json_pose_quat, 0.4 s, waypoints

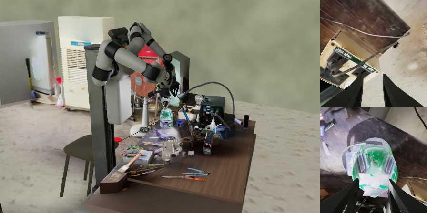R 213 190 130, 0 0 -100, -43 90 0, 39. L 210 398 153, 13 11 -99, -64 77 0, 26. Camera 830 -1591 823, -32 88 -34, 94 34 0
{"right": {"position": [0.213, 0.190, 0.130], "rotation": [0.002, -0.221, 0.975, 0.000], "gripper": 0.039}, "left": {"position": [0.210, 0.398, 0.153], "rotation": [0.081, -0.340, 0.937, 0.029], "gripper": 0.026}}

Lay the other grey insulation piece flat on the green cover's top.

{"right": {"position": [0.212, 0.191, 0.130], "gripper": 0.054}, "left": {"rotation": [0.081, -0.340, 0.937, 0.028], "gripper": 0.025}}
